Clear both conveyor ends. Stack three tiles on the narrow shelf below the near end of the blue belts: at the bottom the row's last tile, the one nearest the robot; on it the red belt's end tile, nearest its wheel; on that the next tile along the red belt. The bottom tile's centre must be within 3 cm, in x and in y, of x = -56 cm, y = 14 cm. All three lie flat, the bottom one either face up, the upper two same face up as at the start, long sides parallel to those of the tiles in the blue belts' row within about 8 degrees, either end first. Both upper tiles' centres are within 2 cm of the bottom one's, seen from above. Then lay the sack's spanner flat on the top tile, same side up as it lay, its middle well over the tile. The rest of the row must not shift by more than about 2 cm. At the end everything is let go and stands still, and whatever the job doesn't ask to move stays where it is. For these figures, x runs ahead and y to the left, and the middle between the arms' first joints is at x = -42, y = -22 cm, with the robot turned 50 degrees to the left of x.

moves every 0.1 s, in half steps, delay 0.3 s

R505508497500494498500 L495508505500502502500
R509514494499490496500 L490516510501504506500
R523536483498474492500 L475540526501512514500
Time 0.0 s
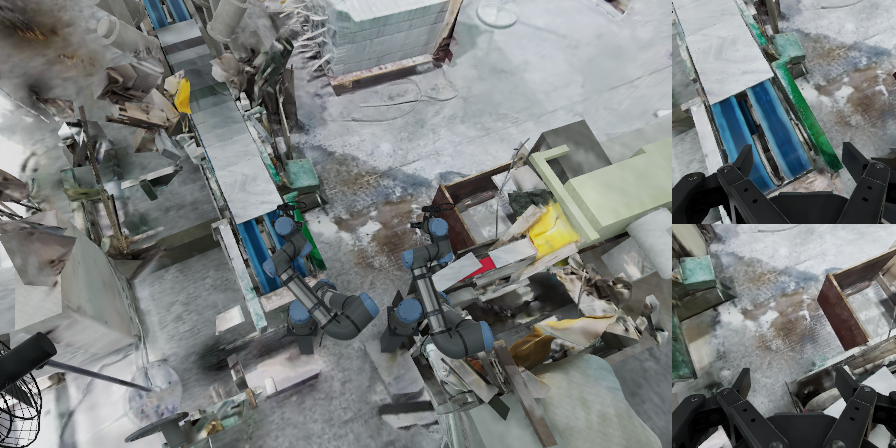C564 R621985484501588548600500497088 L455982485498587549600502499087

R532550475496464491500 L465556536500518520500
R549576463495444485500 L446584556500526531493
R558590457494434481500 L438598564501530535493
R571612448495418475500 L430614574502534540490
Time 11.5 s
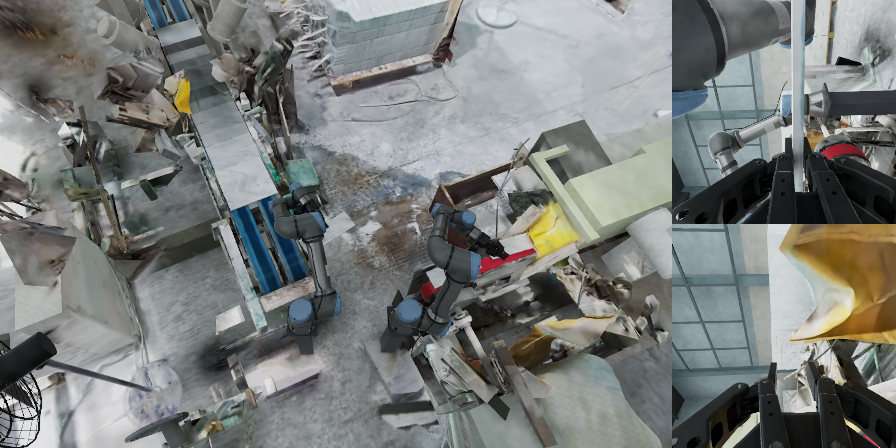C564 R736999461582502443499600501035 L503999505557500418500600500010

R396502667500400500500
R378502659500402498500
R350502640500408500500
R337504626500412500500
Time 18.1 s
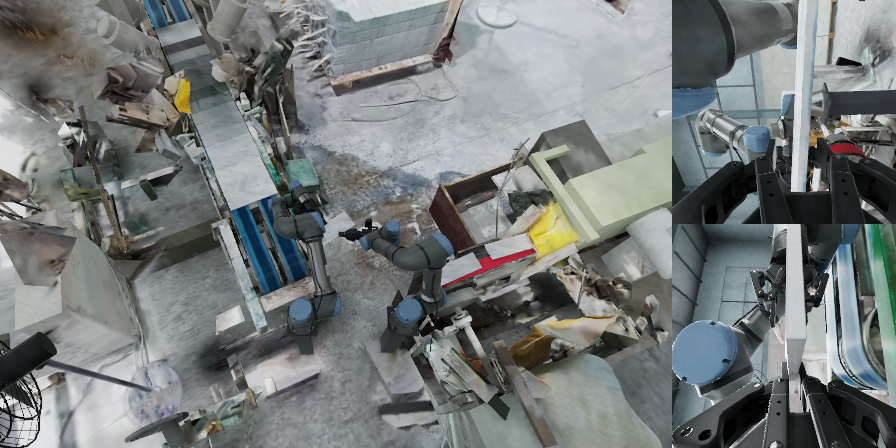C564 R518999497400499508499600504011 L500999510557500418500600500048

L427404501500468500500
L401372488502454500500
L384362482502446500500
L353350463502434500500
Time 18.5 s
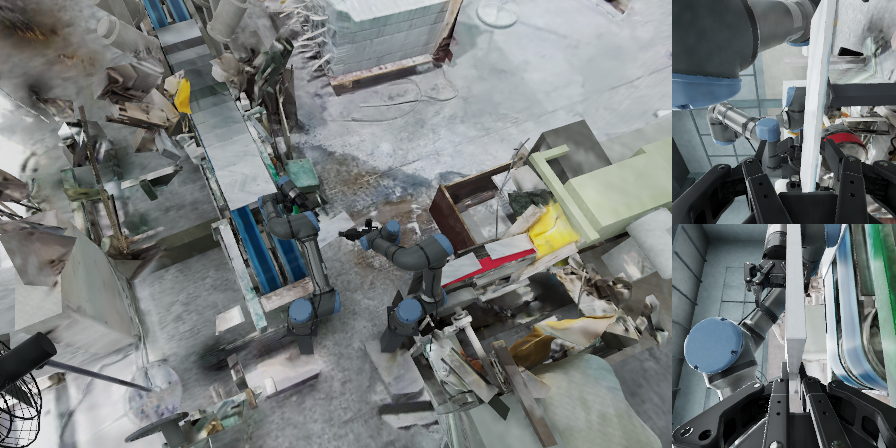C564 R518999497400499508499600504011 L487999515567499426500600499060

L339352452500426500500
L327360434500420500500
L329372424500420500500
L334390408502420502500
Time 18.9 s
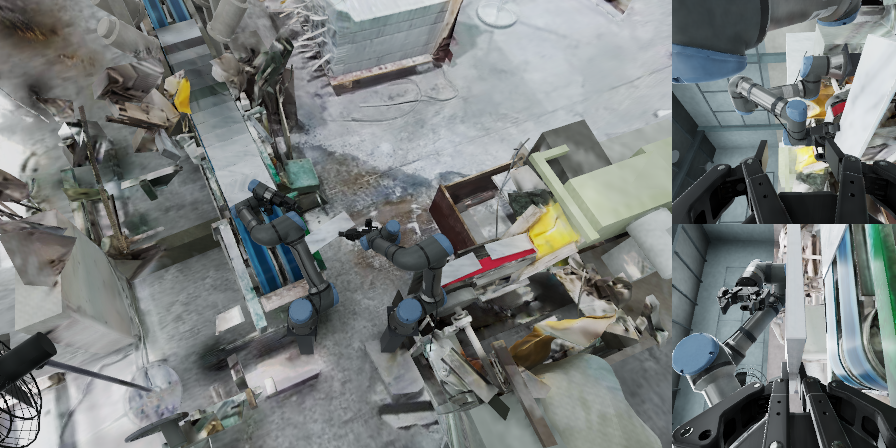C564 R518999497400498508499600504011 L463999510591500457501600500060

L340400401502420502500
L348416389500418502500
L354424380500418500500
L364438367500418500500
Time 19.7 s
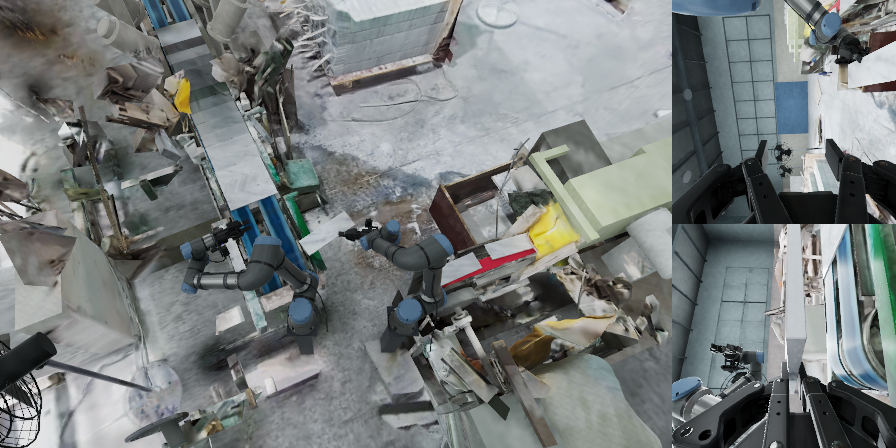C564 R518999497400498508499600504011 L406966471583500556499600501060

L408470327500420500500
R494506489 L424478314500420500500
R487512478498502500490 L435480307500418500500
R473530449498504500490 L455486297500418502500
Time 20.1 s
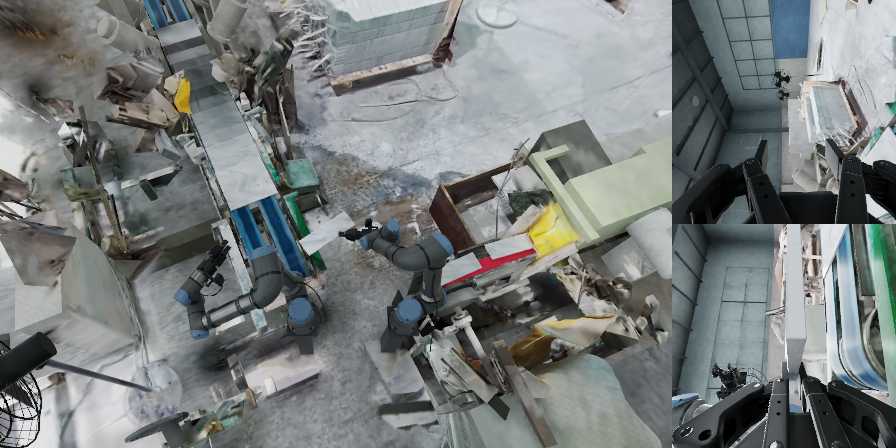C564 R518999497400498508499600504011 L388959446550500587499600501060

R462542428498506498490 L468488290500418502500
R451556404498506498490 L493492281500418500500
R446558399498508498490 L508492278500418500500
R442562392496508499490 L535494280500422500500
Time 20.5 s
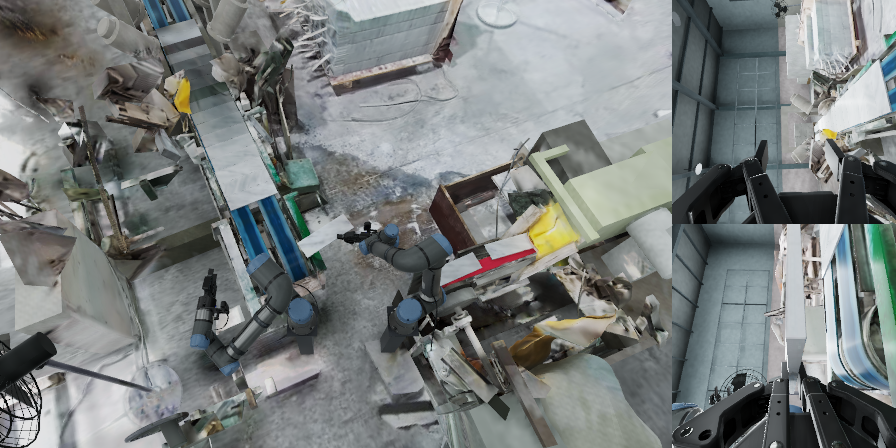C564 R515999492400498510499600504011 L377956410500500600499600500060

R443560394496508499490 L551496285500424500500
R445562393496508499490 L567498312500434500500
R445562393498508500490 L572500338500440500500
R448560399498506498490 L564500378500454500500
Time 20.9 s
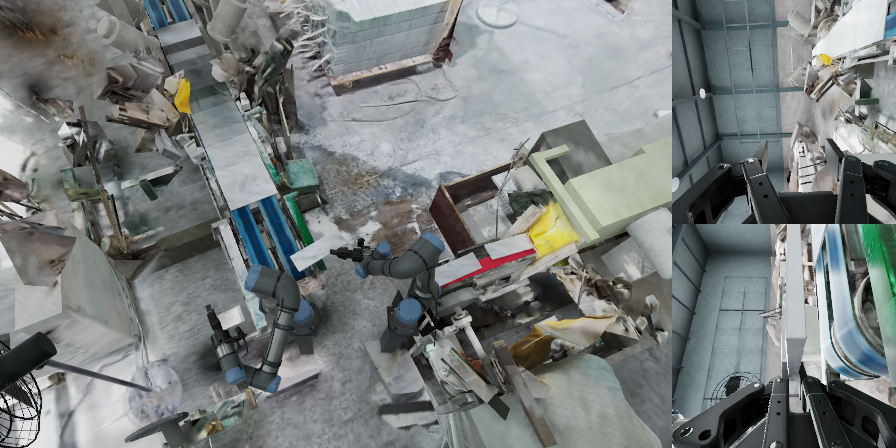C564 R505999474401499515500600502011 L379954369451500587499600499060

R452554408498506498490 L554500399500462500500
R468540433 L533500436500476500500
R478528454 L523500456500484500500
R492514481 L510500481500494500500
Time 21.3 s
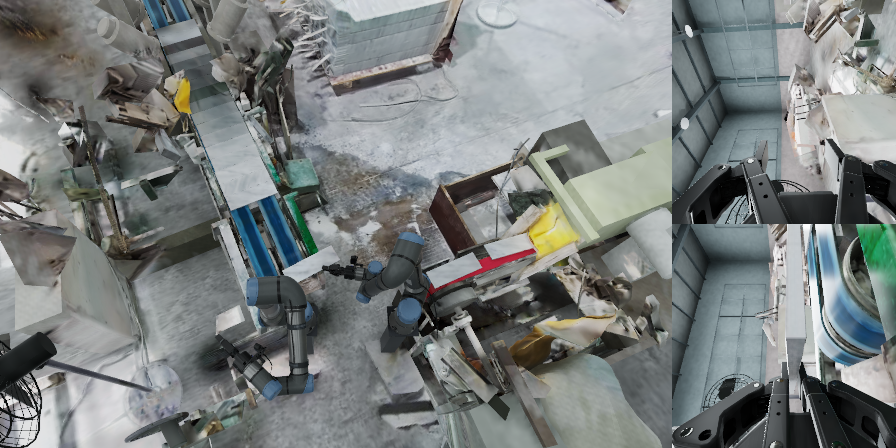C564 R494999454402500520500600501011 L392954339422500563499600499060

R496508491 L504500491
hold
hold
hold
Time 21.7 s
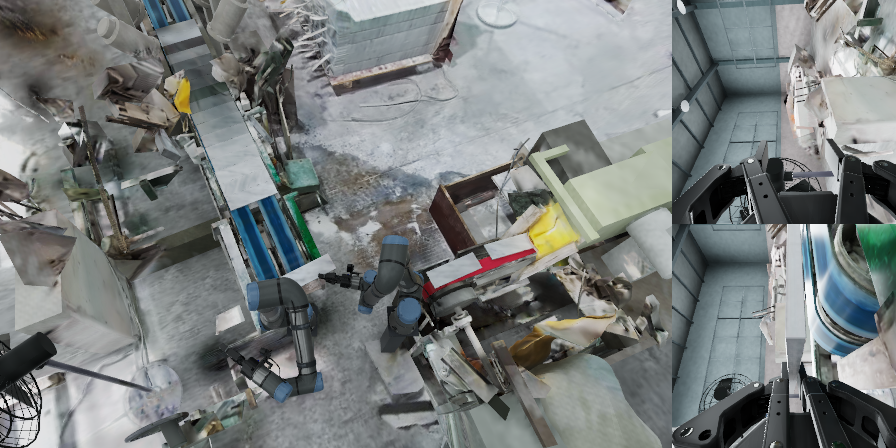C564 R491999448402500521500600500011 L395954333418500557499600499060

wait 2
R490504490
R480506482500502500490
R448510458
R426512442500502502490
R409518427501502504490
R409522427
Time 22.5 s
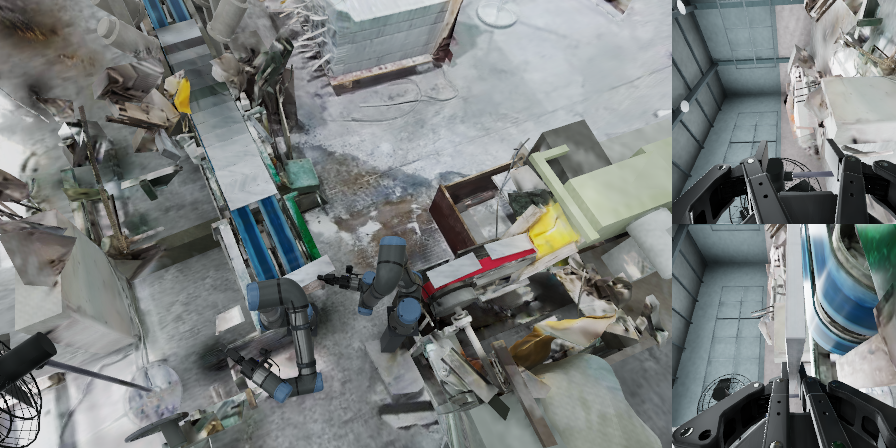C564 R488999446402500521500600500011 L395954333418500558499600499060

R429532443
R453538463
R480552484500500502490
R487558488
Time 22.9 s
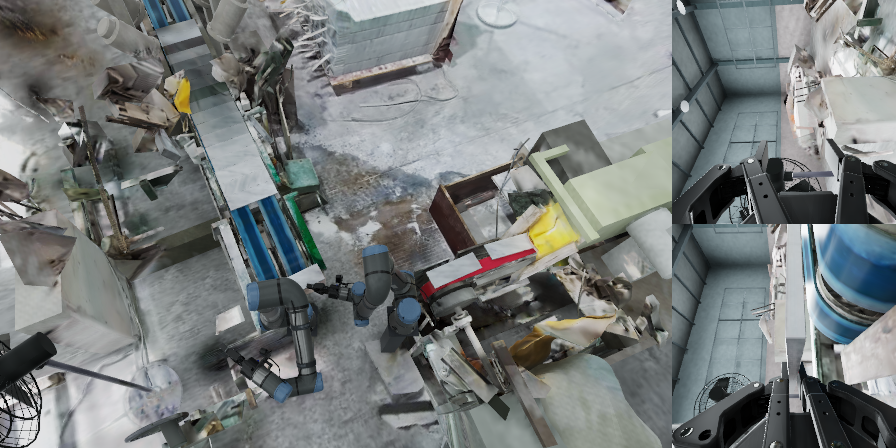C564 R473999434403499523499600500011 L395954333418500557499600499060

R497568495501500504490
R499570496
R500570498501500504490
R498566498
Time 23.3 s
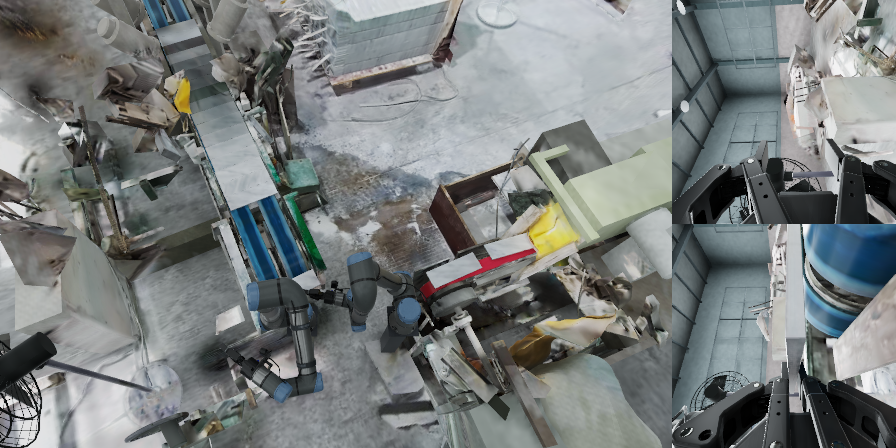C564 R469999430403498522498600500011 L395954333418500557499600499060

R495560497
R495556495
R492554493500502500490
R493552495
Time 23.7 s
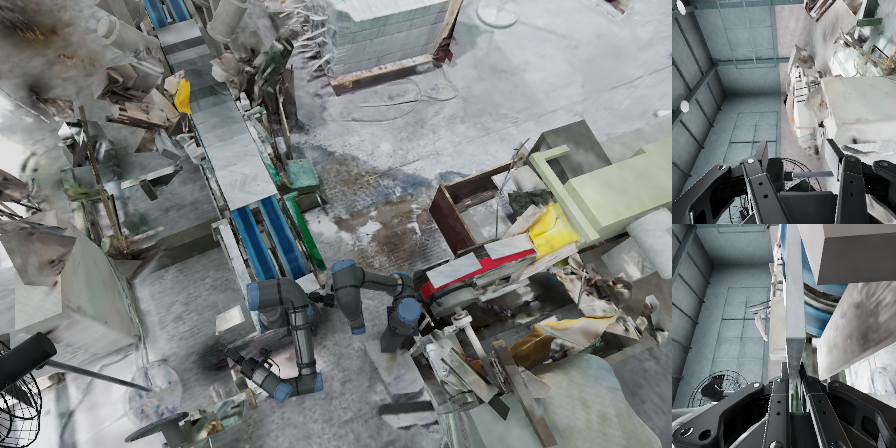C564 R468999429403496522496600501011 L395954333418500557499600499060

R493542497
R498534498
R500524498
R500522500
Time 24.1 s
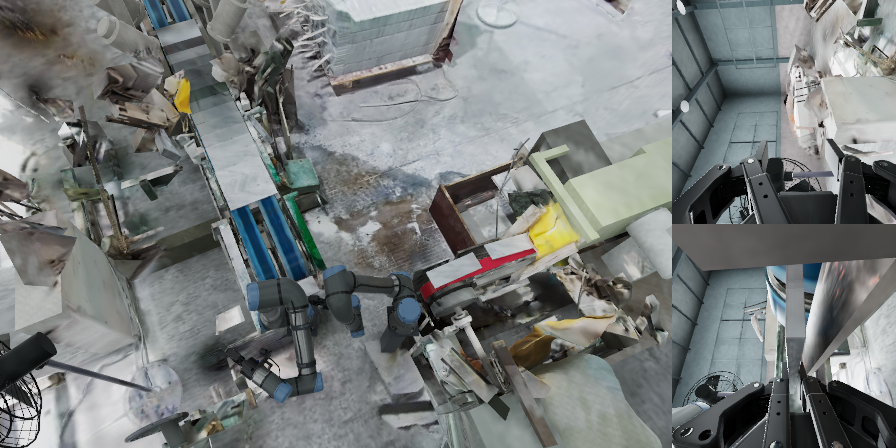C564 R467999429403496523496600501011 L395954333418500557499600499060

R498514500500502500490
R498512498500504498490
R500508498499504494514
R500506498498502490500
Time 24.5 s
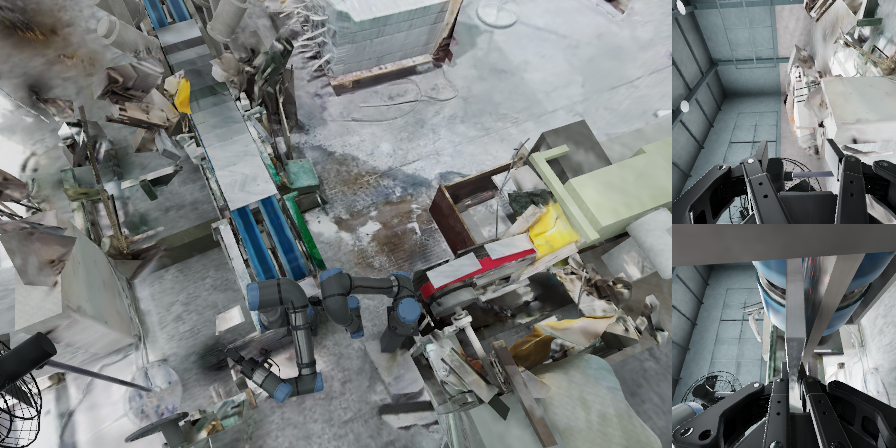C564 R467999428403496523496600501011 L395954333418500557499600499060

R500504500499500494516
R502504500500500498506
R502504502
hold
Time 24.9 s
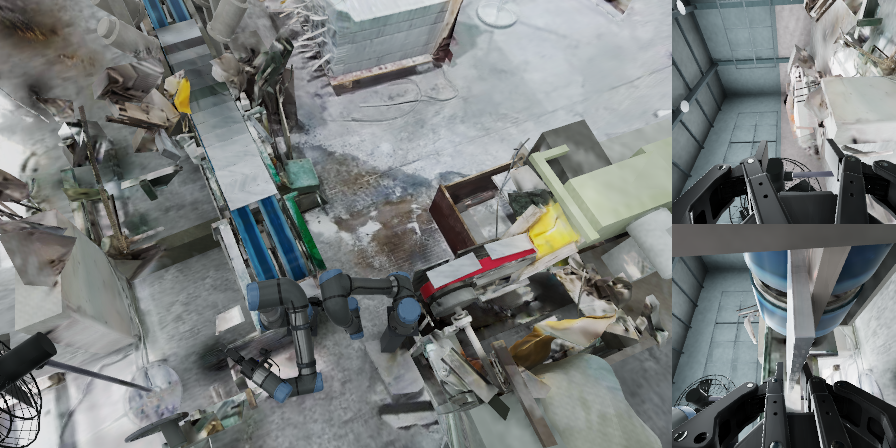C564 R467999428403500525500600500025 L395954333418500557499600499060

hold
hold
hold
R510502490500498498500
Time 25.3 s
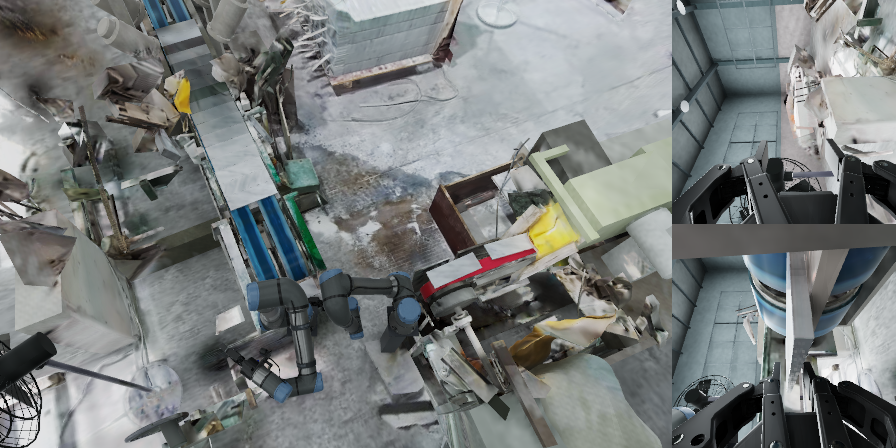C564 R467999428403500525500600500026 L395954333418500557499600499060

R518502480500496500500
R533498471500494500500
R536496468500494500500
R532472479
R523450493
R516426507
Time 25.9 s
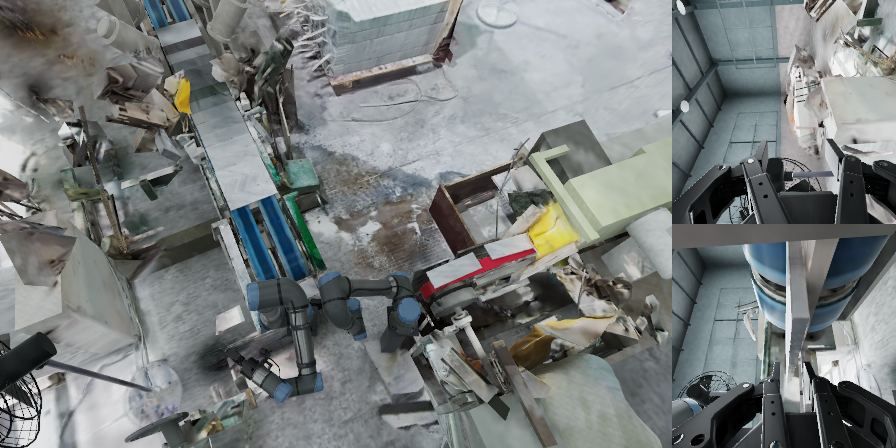C564 R471999425403500522499600500026 L395954333418500557499600499060

R510418510
R501406516
R495400524
R497388523
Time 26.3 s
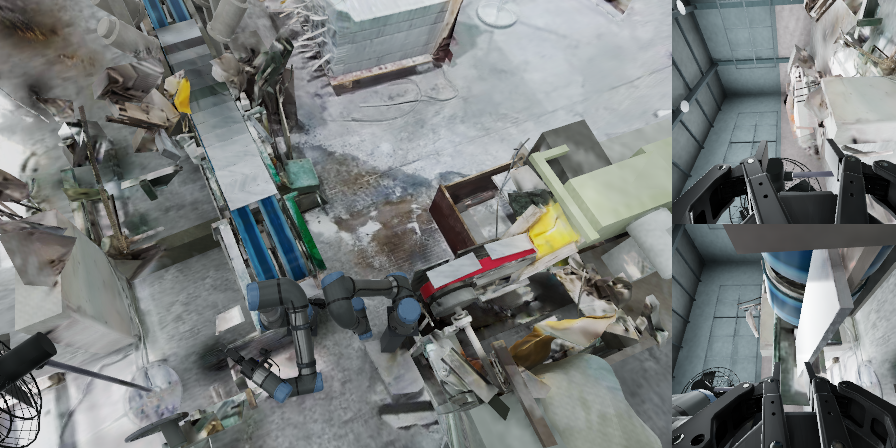C564 R475999423402500521500600500026 L395954333418500557499600499060

R502380520
R512388526500504500500
R514404538500508500500
R519440570500518500500
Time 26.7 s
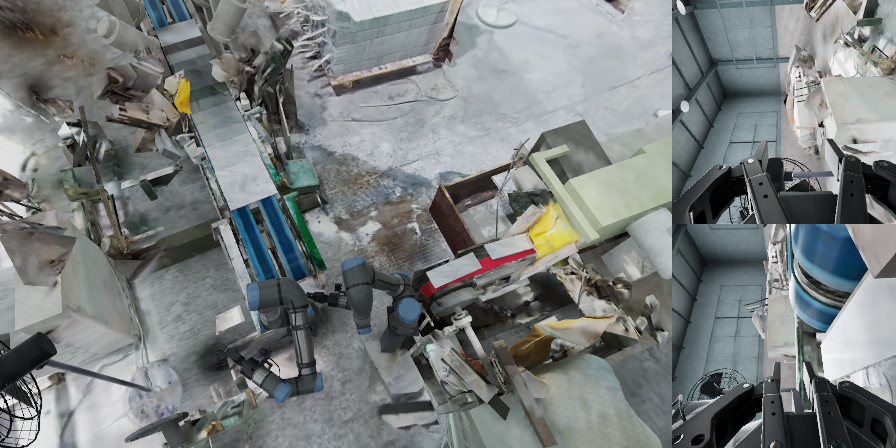C564 R474999427402500521500600500026 L395954333418500557499600499060

R522462595500526500500
R533480636500538500508
R540482661500546500508
R558484680500552500507
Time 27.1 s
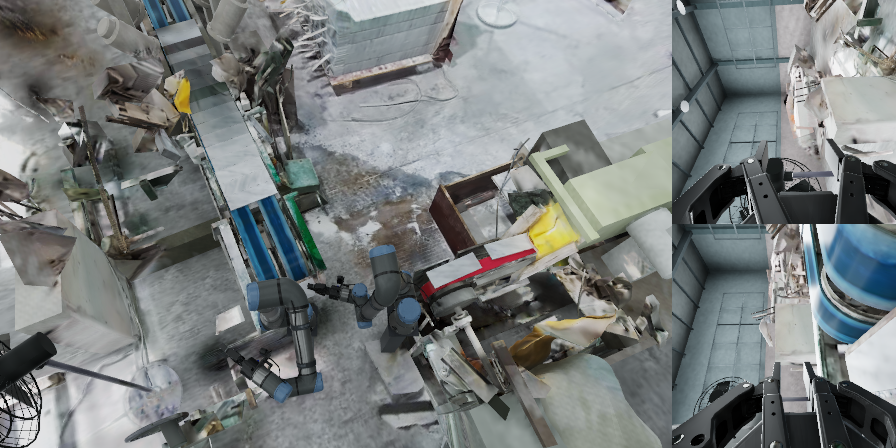C564 R477999436404500528500600500026 L395954333418500557499600499060

R569484682500554500500
R591484677500556500500
R598484672500558500500
R616484662500558500500
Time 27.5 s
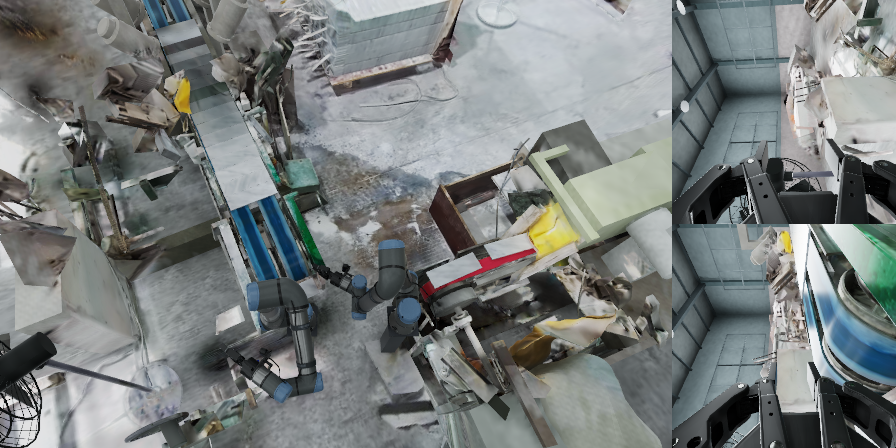C564 R487999469418500558500600500034 L395954333418500557499600499060

R624484654500558500500
R640488642500558500500
R647488633500558500500
R662490617500560500500
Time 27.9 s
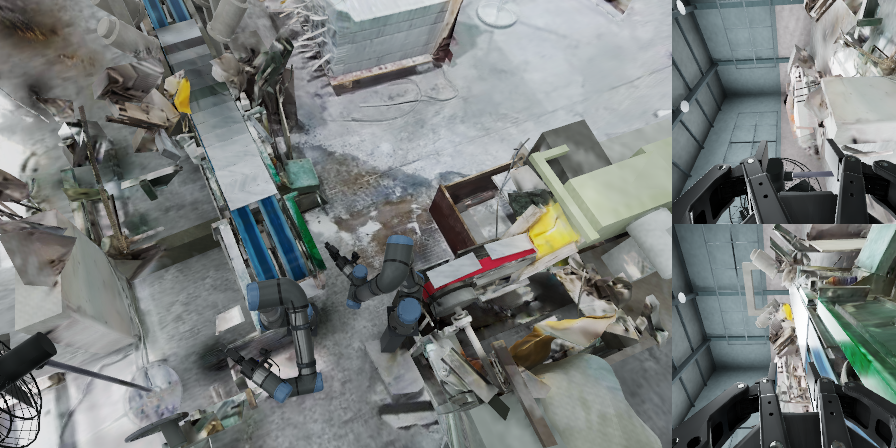C564 R507999499445500583500600500034 L395954333418500557499600499060

R669490605500562500500
R680492587500564500500
R683492574500564500500
R691494552500566498500
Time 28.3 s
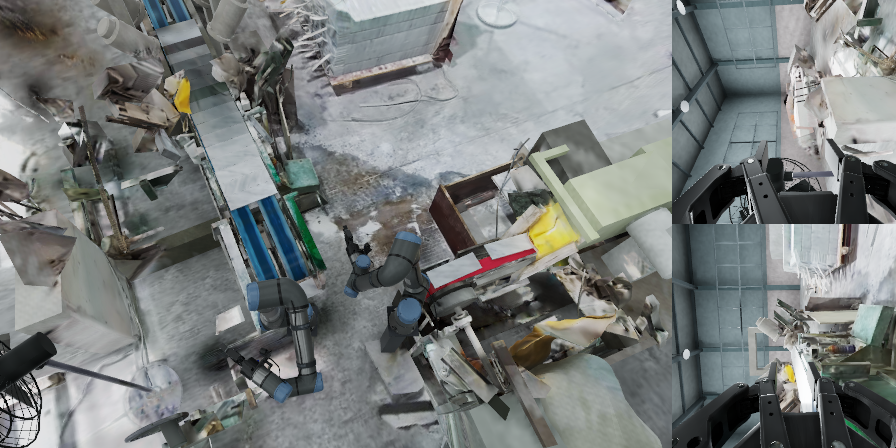C564 R531999519475500597500600500034 L395954333418500557499600499060

R696494536500568498500
R699496511500570500500
R699496495500572500500
R695498465500574500500
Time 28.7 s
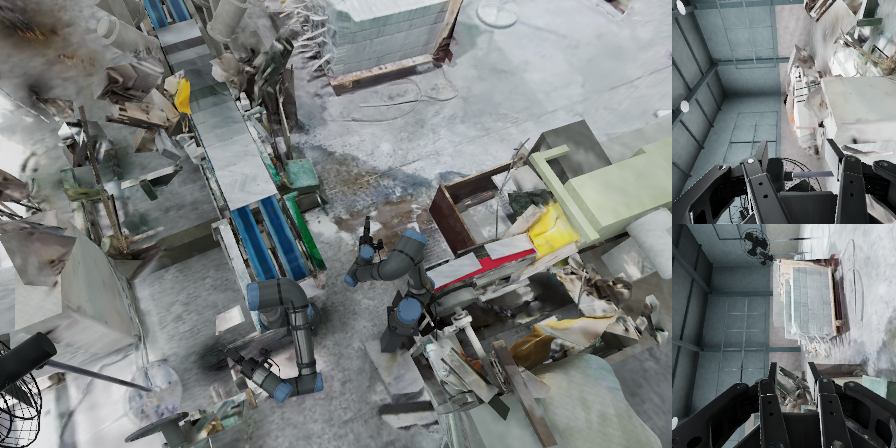C564 R565999532516500599500600500034 L395954333418500557499600499060

R691500447500576500500
R678502415500580500500
R668504397500582500500
R641504366500584498500
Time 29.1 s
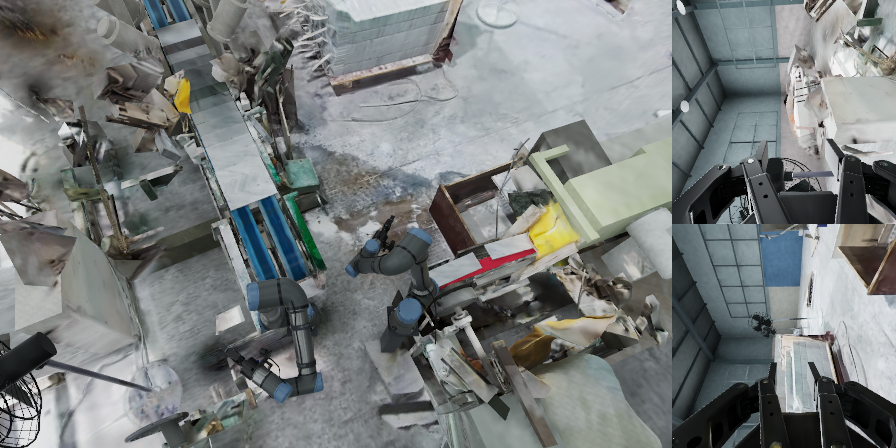C564 R601999530558500581500600500034 L395954333418500557499600499060

R625508347500586500500
R584508335500584500500
R561510332500580500500
R526510351500566500500
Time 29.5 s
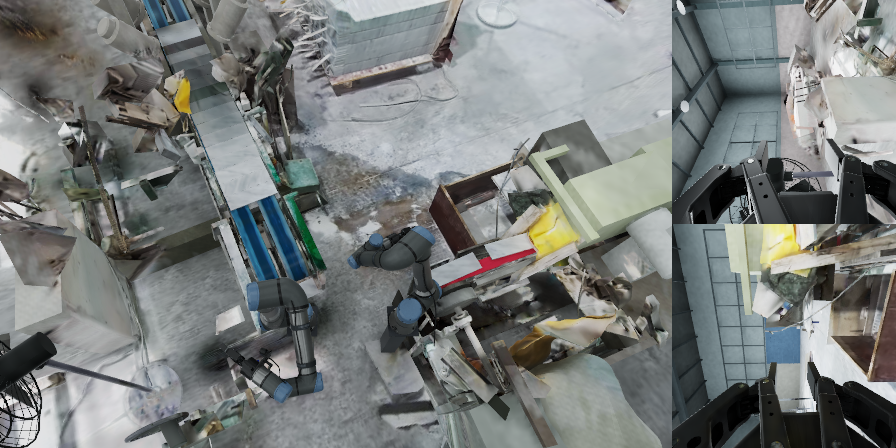C564 R633999506594500535500600500034 L395954333418500557499600499060

R514512370500558500500
R512524410500544500500
R522536432500538500500
R525538464500524500500
